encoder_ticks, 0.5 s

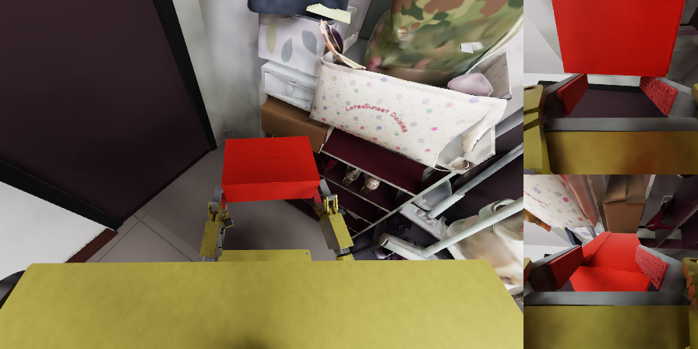R joints -127 73 -144 106 -138 -55 29, 366 -193 69, 96 21 18, 18 2 -98, 72. L joints -51 -92 147 -94 146 60 -24, 350 130 69, 98 -8 18, 18 -1 -98, 73. Torso joints 10. Base. Camera 63 -2 596, 56 0 -83, -1 -100 0
604,2877,410,3259,474,1426,2382,72,1470,1004,3721,974,3712,2735,1771,73,10,0,0,2048

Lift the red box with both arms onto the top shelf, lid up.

606,2876,405,3258,474,1427,2390,71,1469,1005,3723,976,3711,2733,1766,72,10,0,0,2055
